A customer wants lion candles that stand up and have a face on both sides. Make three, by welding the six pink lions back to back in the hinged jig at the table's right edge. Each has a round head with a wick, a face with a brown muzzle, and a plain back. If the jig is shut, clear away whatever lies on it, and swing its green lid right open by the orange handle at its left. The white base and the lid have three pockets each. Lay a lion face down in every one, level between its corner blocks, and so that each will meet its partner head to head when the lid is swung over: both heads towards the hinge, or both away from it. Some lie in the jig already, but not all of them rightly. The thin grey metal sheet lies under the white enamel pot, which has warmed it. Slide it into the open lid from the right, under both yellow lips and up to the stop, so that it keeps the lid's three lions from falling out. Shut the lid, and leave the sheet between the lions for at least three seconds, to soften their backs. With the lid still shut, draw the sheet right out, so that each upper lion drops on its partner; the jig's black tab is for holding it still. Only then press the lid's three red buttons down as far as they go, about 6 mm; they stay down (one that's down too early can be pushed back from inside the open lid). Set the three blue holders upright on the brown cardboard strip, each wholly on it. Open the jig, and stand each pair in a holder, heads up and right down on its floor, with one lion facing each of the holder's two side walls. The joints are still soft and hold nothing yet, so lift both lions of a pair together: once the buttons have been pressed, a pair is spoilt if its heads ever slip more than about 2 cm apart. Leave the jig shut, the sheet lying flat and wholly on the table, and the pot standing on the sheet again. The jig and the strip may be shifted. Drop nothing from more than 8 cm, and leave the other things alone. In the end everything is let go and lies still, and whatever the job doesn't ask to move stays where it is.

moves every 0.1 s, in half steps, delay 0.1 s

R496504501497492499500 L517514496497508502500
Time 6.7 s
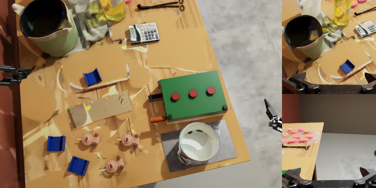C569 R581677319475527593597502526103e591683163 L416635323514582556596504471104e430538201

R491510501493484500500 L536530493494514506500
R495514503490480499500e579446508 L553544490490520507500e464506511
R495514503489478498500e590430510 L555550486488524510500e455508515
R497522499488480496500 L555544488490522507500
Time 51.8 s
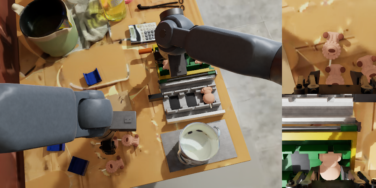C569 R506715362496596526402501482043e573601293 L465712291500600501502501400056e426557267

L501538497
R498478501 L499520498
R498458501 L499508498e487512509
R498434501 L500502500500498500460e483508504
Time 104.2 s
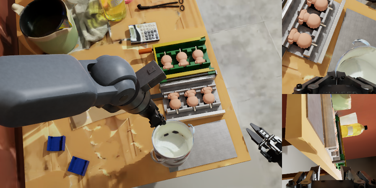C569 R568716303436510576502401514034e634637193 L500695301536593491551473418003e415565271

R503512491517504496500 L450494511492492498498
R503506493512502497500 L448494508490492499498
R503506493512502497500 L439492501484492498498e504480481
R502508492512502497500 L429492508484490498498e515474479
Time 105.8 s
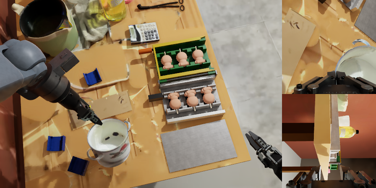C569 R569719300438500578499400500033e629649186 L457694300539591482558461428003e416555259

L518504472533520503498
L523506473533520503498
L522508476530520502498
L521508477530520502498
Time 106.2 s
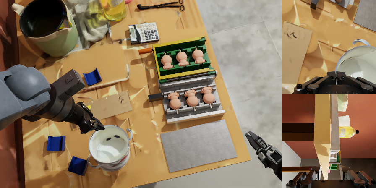C569 R569719300438500578499400500033e629649186 L460696297535594498549480415003e416550251

L517510482520512501498
L516512480509506499498e487502494
L511516491e487510509
L509518492
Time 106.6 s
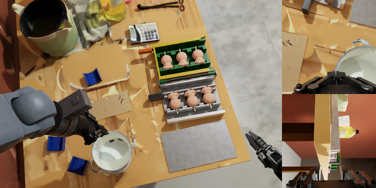C569 R569719300438500578499400500033e629649186 L463698294534594508542492410003e414550249

L507516496
L505508497
L503506498
L503508501
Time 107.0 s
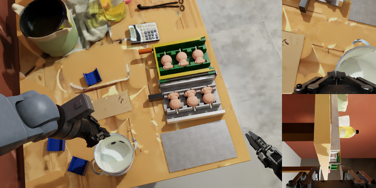C569 R569719300438500578499400500033e629649186 L463701294534594507542492409003e414551251

L504512499
L503512501
L503508501
L502504503
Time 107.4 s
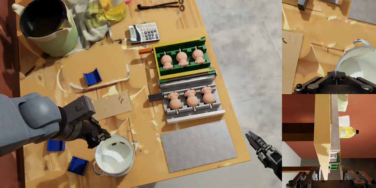C569 R569719300438500578499400500033e629649186 L463703293534594507542492409003e414552253

L502500503
L502498503
L502498503
L502498503
L502498503
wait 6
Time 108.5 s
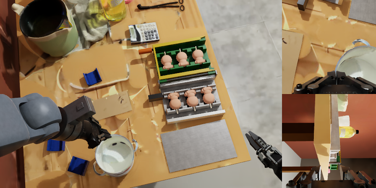C569 R569719300438500578499400500033e629649186 L463704294534594507542492409003e414552254

hold
L500498500500500500531
L500498500500500500531
L502500499500500500524
L501502497500500500507
hold
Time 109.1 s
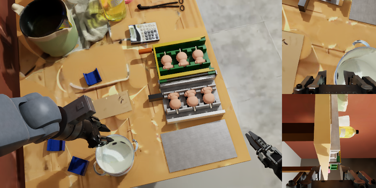C569 R569719300438500578499400500033e629649186 L464703294535594508542492409032e414552253

L499502496
L499502496
L499502496
L499502496
L499480496
L499458496
L526462488503506501500
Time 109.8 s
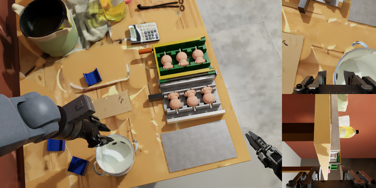C569 R569719300438500578499400500033e629649186 L464699294535593508541492409032e414551251

L551478476504510502500
L549488473501510502500
L549494473502510503500
L559500474504510502500e508502509
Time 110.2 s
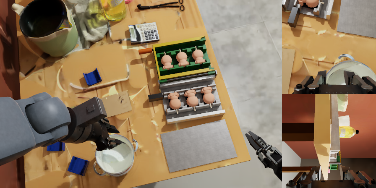C569 R569719300438500578499400500033e629649186 L474695291534594509536495407032e418548248

L565502467504512502500e503506515
L565502465503512501500
L565504465504514502500
L562506467502514503500
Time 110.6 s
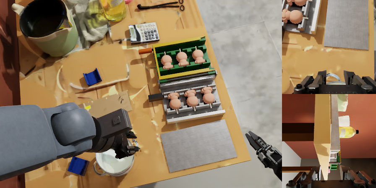C569 R569719300438500578499400500033e629649186 L488695285534594510528500404032e421549251

L549524476501510502500e504526550
L533536488e486542566
L526538488
L521530496
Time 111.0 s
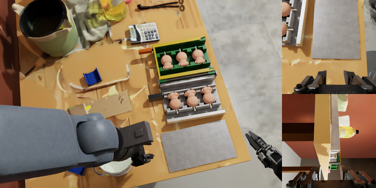C569 R569719300438500578499400500033e629649186 L495700282534594509523501403032e423552259

L513520498498502501500e488530536
L509516499e474534534
L507516500
L504518499
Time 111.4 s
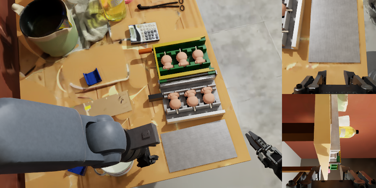C569 R569719300438500578499400500033e629649186 L498704282534594508523500403032e422558267

L504516502
L506514501e482528524
L506514501e476532525
L504514499
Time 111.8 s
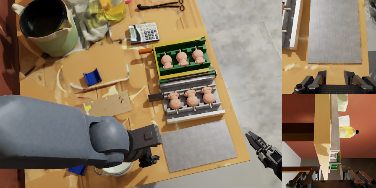C569 R569719300438500578499400500033e629649186 L499707282534594508523500403032e421562270

L502510499
L500506500
Le492510505
Le492508505
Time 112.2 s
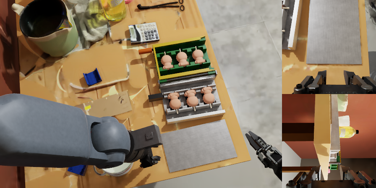C569 R569719300438500578499400500033e629649186 L500708282534594508523500403032e420564272

hold
hold
hold
L504518502
L509536503
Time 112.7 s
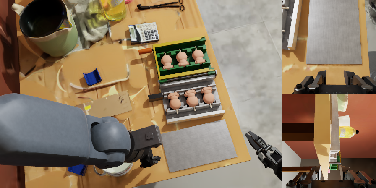C569 R569719300438500578499400500033e629649186 L500709282534594508523501403032e420566274

L510542501
L508538502e501546538
L506530501e489544531
L507522500
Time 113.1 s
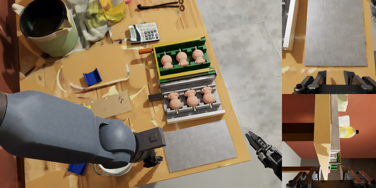C569 R569719300438500578499400500033e629649186 L502717283533594508523501403032e422572280

L516510502
L525502505
L530500506e502524518
L530502506e496530519
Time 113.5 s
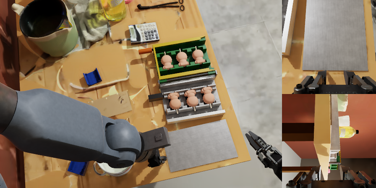C569 R569719300438500578499400500033e629649186 L506718284533594508522501402032e423576284

L533500507
L532500508
L532500508
L530500506e506526517
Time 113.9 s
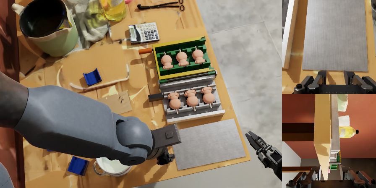C569 R569719300438500578499400500033e629649186 L512718285533594508523500403032e425580287

L532500508e504530517
L533500507
L533500507
L530502506
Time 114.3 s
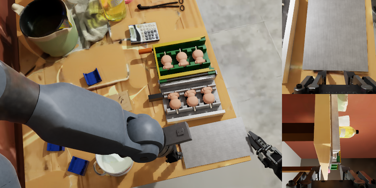C569 R569719300438500578499400500033e629649186 L518718287533594508522500403032e427584289

L530502506e513520513
L529500508e511522514
L513480501
L493460497
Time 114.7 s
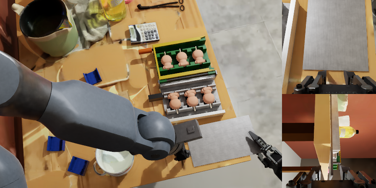C569 R569719300438500578499400500033e629649186 L523717288533594508523500403032e428584289

L476430496
L468414495
L466422525502502496505e455430438
L468442550503502493505e463440443
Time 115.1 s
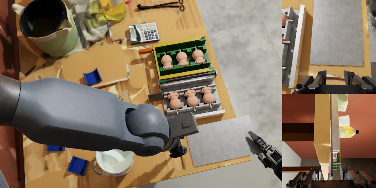C569 R569719300438500578499400500033e629649186 L518702289535593507521500402033e420576282

L469464566504500495510
L477476560503500493507
L483486547501500494505e500476478
L486488538e517466479
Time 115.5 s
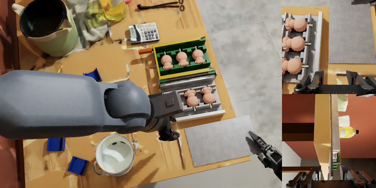C569 R569719300438500578499400500033e629649186 L513696300539592508521500402042e415570276

L487490532
L491492527501500497500
L494494520
L494496516e511484491
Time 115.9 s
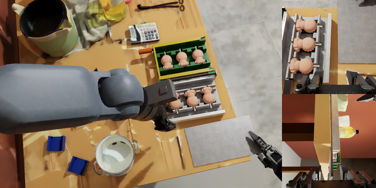C569 R569719300438500578499400500033e629649186 L511694305540591509521501402042e416567273

L496496512501500497500e517482489
L494494513
L493496512
L496496512
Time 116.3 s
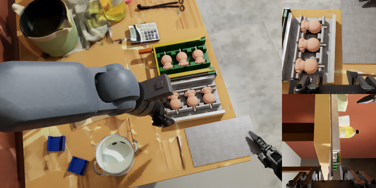C569 R569719300438500578499400500033e629649186 L510694307541591509520501402042e417565272

L497496509
L497498507
hold
hold
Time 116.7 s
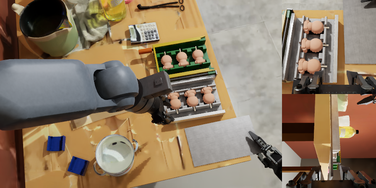C569 R569719300438500578499400500033e629648186 L510694309541591510521501402042e417565272

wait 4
R504498495499502498500 L496500524
R505498490497504499500 L493502548502498499500
R501498490 L490506569
R499498496 L491508570501496497500
